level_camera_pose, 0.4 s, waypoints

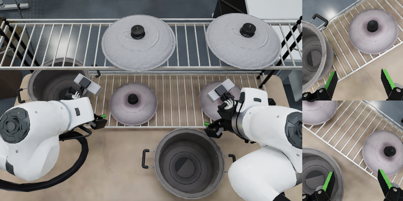R 213 702 312, -21 85 48, 78 -15 60, 88. L -204 704 333, 20 84 50, 87 8 -48, 88. Camera 904, -1 88 47, 100 1 0
R553675328479585548578485560088 L449676333520584550587508452088

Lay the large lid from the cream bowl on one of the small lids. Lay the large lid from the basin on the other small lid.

R557634330470589533564493576088 L467640333521584549589504455088
